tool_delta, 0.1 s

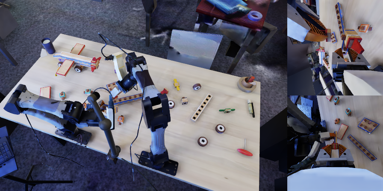R -146 841 530, -64 76 -15, 42 51 75, 30. L -232 926 510, 27 63 72, -5 76 -65, 31. Camera 1037, 0 85 53, 100 0 0

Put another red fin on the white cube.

R493488506505496505470 L500500500500500500469
